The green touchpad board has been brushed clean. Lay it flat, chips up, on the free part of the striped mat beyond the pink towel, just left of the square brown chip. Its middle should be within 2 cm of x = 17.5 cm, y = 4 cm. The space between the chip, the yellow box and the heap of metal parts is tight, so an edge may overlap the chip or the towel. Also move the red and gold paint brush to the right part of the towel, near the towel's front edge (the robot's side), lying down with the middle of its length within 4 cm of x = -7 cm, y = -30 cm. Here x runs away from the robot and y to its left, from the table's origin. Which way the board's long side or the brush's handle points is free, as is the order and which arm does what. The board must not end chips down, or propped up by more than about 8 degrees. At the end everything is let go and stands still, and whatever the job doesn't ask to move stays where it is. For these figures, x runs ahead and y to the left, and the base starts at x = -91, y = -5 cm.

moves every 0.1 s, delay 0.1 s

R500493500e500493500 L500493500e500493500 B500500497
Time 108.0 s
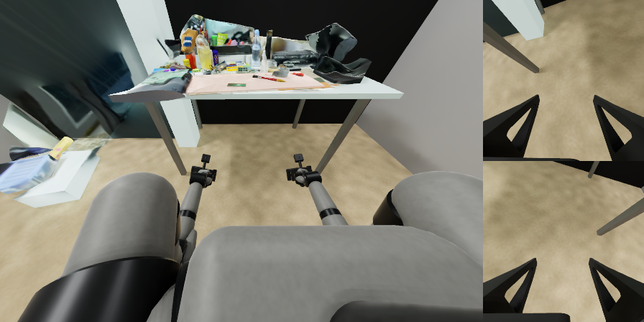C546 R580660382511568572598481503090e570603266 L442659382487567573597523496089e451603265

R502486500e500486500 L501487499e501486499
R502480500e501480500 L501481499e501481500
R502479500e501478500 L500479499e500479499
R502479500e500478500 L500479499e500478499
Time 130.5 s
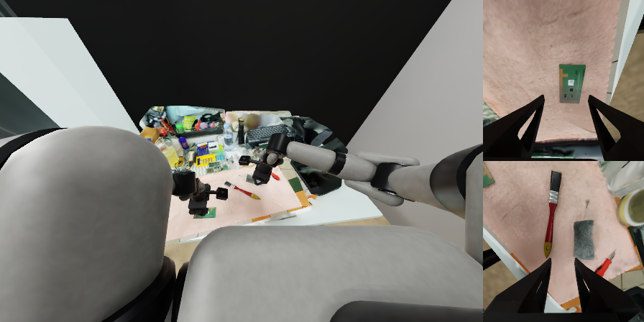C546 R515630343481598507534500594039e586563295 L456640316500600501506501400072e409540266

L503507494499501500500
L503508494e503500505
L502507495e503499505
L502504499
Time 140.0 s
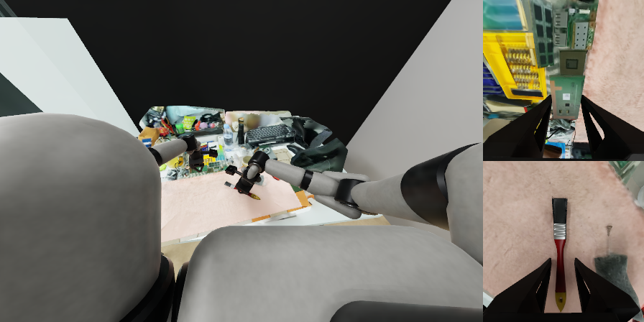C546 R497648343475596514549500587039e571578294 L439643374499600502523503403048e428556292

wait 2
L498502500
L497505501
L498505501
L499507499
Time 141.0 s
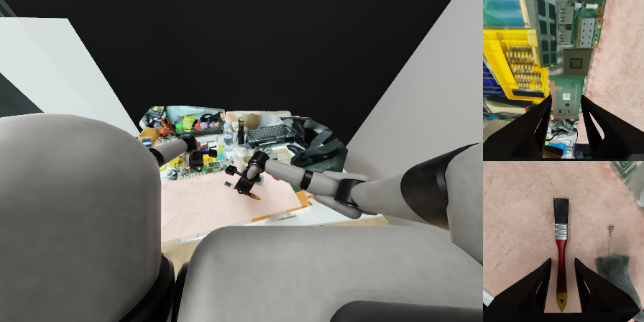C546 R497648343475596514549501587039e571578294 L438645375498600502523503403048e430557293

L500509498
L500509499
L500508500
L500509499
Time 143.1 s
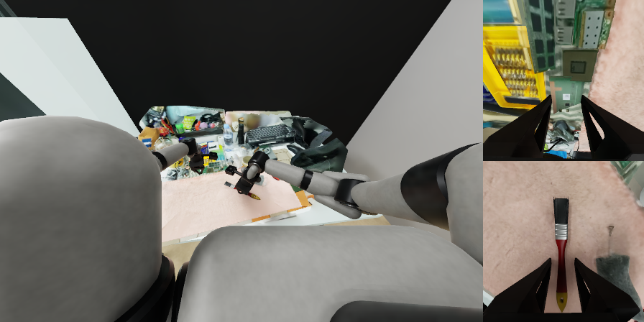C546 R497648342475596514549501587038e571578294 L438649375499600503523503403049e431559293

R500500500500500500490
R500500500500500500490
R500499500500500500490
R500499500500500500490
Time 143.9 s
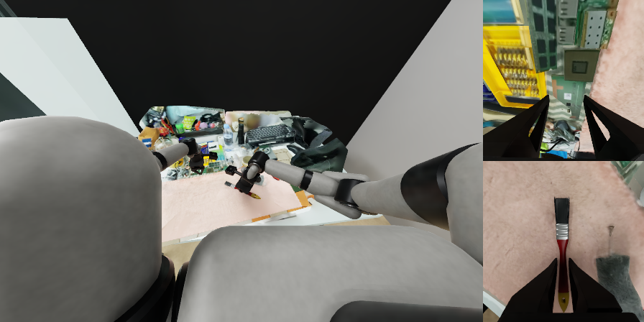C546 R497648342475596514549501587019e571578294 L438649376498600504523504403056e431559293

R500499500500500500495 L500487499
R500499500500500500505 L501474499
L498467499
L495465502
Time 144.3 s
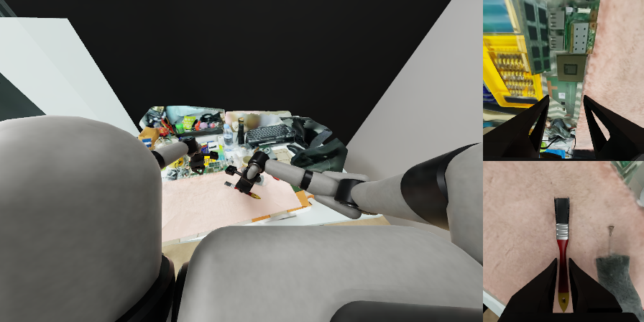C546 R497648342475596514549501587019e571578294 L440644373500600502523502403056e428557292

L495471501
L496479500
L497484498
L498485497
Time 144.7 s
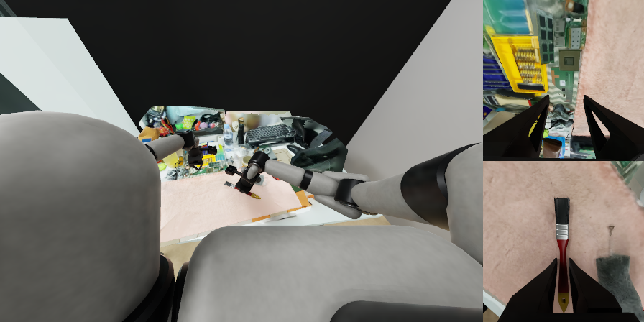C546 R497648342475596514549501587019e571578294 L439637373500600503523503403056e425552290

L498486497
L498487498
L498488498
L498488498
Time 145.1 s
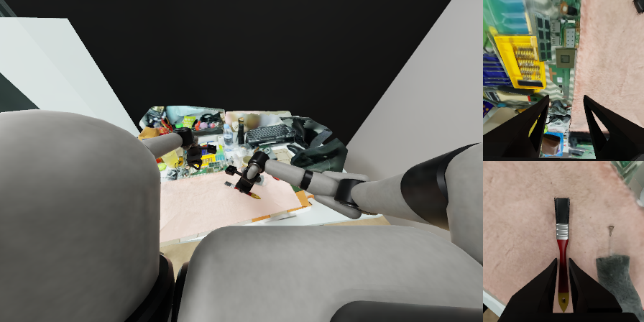C546 R497648342475596514549501587019e571578294 L440634371500600503523503403056e423549288

L498489499
L497491501
L498493501
L499494501
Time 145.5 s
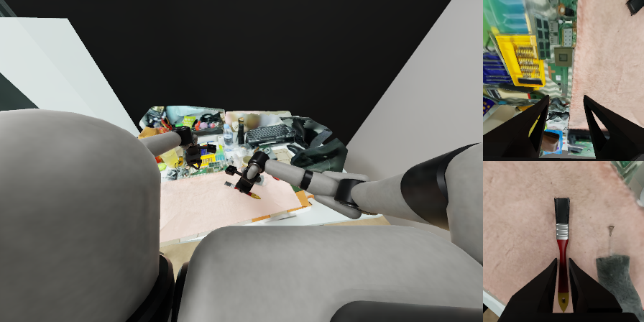C546 R497648342475596514549501587019e571578294 L439632370499600503523503403056e422548288

L499495502
L498495503
L498495502
L499495502
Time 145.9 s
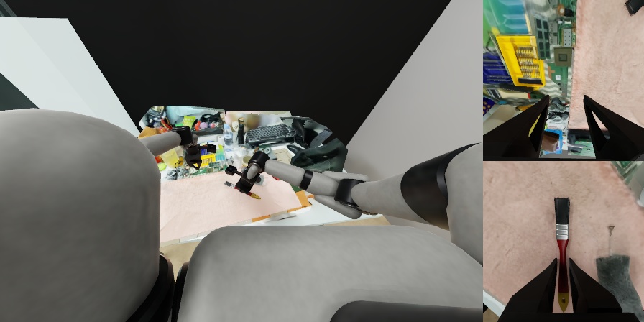C546 R497648342475596514549501587019e571578294 L439632370499600503523503403056e422548288

L499498501
hold
hold
R508483496500498500500
R515467492500496500500
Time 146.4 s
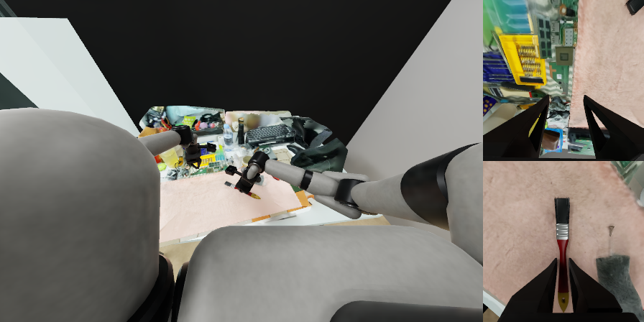C546 R497648342474596513549501587019e572577294 L439631370499600503523504403056e422547288

R526471489501491500500
R535485490502487499500
R532496488500488499500
R533497491501488499500
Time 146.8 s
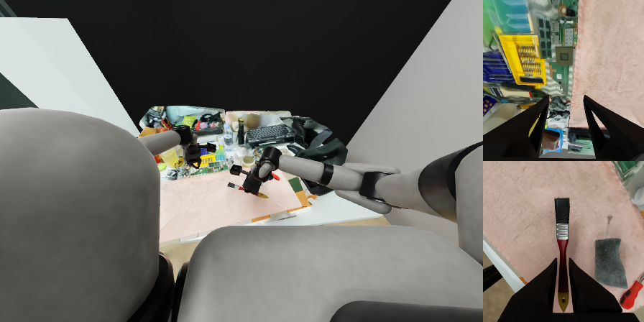C546 R508640334473596508535502594019e585566293 L439631370499600503523504403056e422547288

R531495491501486500500
R528496490501487499500
R532501492501488498500
R528502489501487500500
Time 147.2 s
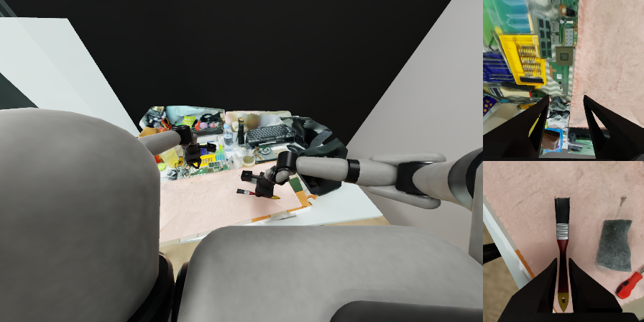C546 R516640331471596505520501598019e594556290 L439631370499600503523504403056e422547288

R527502488500488500500
R518500496500493499500
R509504499500497499500
R504509498501497500500
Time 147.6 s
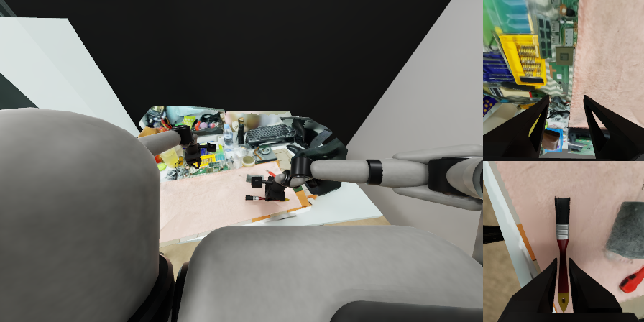C546 R525641327471596501507501600019e599549287 L439631370499600503523504403056e422547288

R505512496
R506511497
R504509497499499500500
R504509497
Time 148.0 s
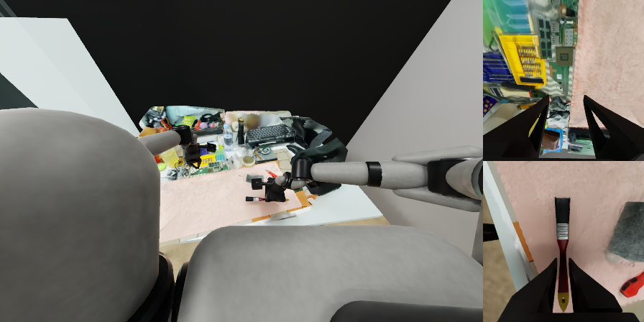C546 R526644327471596502505500600019e599549286 L439631370499600503523504403056e422547288

R504508497500498500500
R505509496
R505508496
R504506498
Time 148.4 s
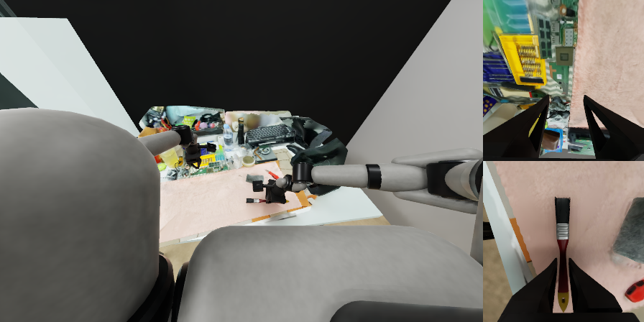C546 R527647326471596502504499600019e599550286 L439631370499600503523504403056e422547288

R502503498
R501501499
R500501498
R501501498
hold
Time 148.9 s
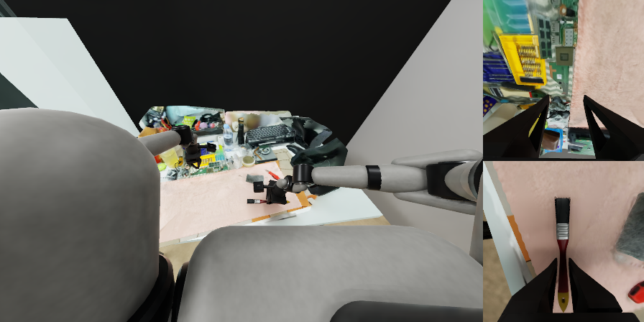C546 R528648326471596502504499600019e599550286 L439631370499600503523504403056e422547288

hold
R500501499499499500521
R500500499499499500521
R501500500500500500514
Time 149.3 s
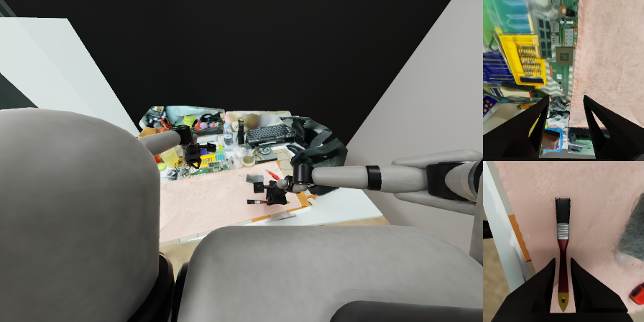C546 R528648326471596501503500600038e599550286 L439631370499600503523504403056e422547288

hold
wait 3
R500483500
R500467500
R499449501
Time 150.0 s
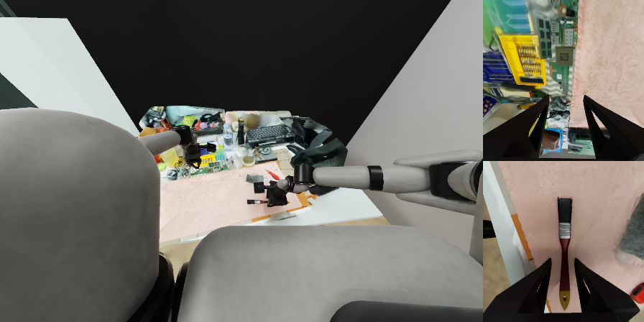C546 R527644324470595500502501600039e601547285 L439631370499600503523504403056e422547288

R502440505
R503460505
R503485504
R503500499
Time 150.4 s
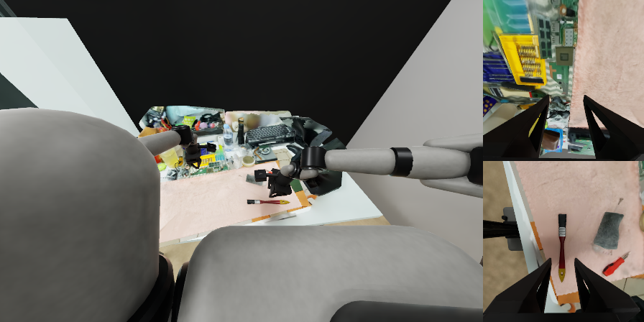C546 R527628327470595503502498600039e603538283 L439631370499600503523504403056e422547288

R502501498
R502500499
R501500498
hold
hold
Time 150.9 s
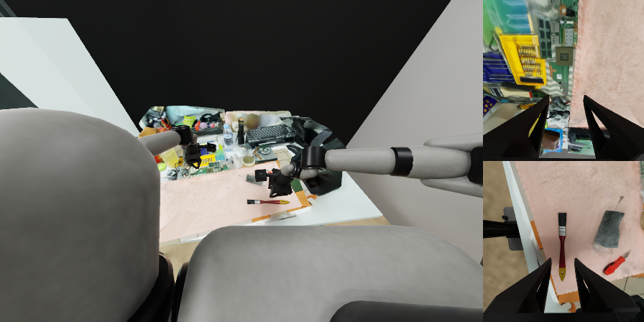C546 R528628326470595502502499600039e603538283 L439631370499600503523504403056e422547288

hold
hold
hold
hold
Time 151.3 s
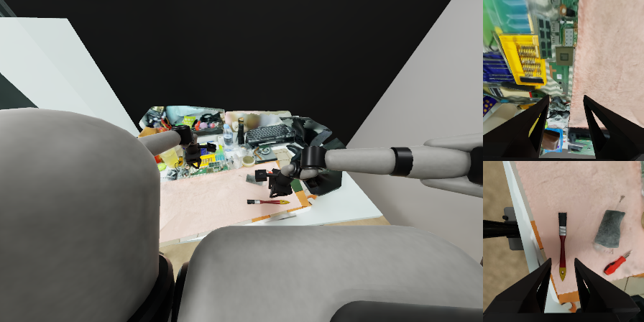C546 R528628326470596502502499600039e603538283 L439631370499600503523504403056e422547288

hold
hold
hold
hold
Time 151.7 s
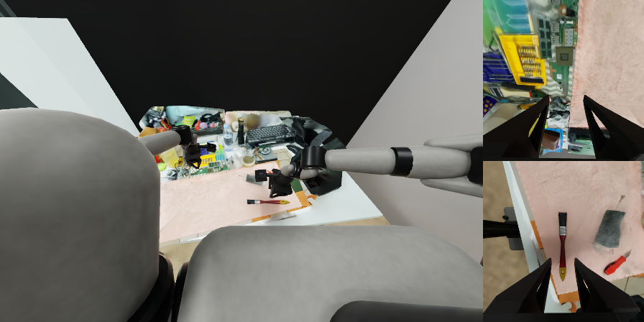C546 R528628326470596502502499600039e603538283 L439631370499600503523504403056e422547288

hold
hold
hold
hold
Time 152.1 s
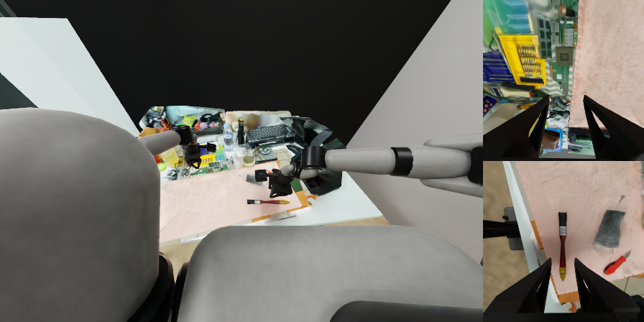C546 R528628326470596502502499600039e603538283 L439631370499600503523504403056e422547288

done
